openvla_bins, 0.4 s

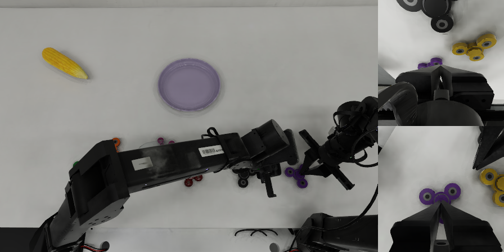R 304 124 677, -36 58 74, -52 -78 35, 0. L 228 106 667, 63 28 72, -8 -91 42, 0. Camera 700, -1 -41 -91

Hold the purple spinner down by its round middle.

128 121 112 128 128 128 0 128 128 128 128 128 128 0
